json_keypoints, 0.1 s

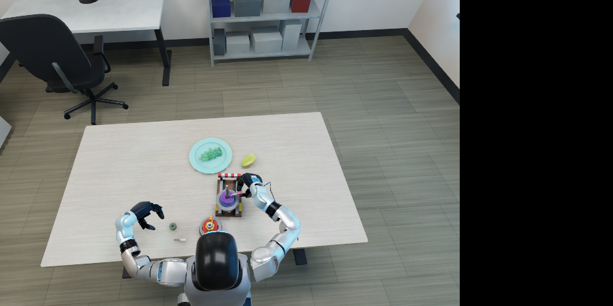R 350 -109 145, -22 74 -63, 97 22 -8, 14, tips -53 71 112, -48 90 118, -62 49 36. L 240 263 143, -35 -47 -81, 82 -57 -3, 43, tips 4 55 125, 4 107 131, 42 42 54. Camera -154 -32 1215, 56 -3 -83, -7 -100 -1
{"right": {"points": [376.6, -198.1, 220.4, 333.4, -112.5, 146.3, 366.0, -105.0, 143.6], "thumb": [-53.4, 70.8, 111.6], "index": [-48.1, 89.9, 118.1], "middle": [-62.0, 48.8, 35.9]}, "left": {"points": [283.0, 319.8, 239.8, 266.2, 245.3, 142.1, 214.7, 281.2, 143.7], "thumb": [3.8, 54.8, 124.8], "index": [4.1, 107.2, 131.5], "middle": [41.8, 41.8, 54.1]}}

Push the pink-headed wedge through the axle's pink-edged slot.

{"right": {"points": [374.9, -193.7, 220.0, 339.1, -107.9, 143.5, 358.5, -103.4, 142.0], "thumb": [-53.4, 70.7, 111.6], "index": [-48.4, 90.7, 118.3]}, "left": {"points": [282.8, 319.9, 239.8, 268.2, 243.9, 142.0, 212.5, 282.8, 143.7], "thumb": [3.6, 55.5, 124.7]}}
